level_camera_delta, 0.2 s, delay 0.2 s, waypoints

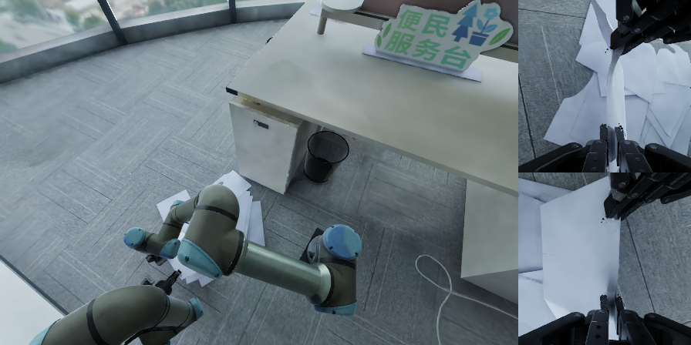R -463 1142 230, 1 100 0, -74 0 -68, 9. L -392 1157 143, 14 79 59, 61 -54 57, 9. Camera 1365, 0 85 52, 100 0 0

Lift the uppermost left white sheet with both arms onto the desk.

R500500500500500500492 L500501501501500500531
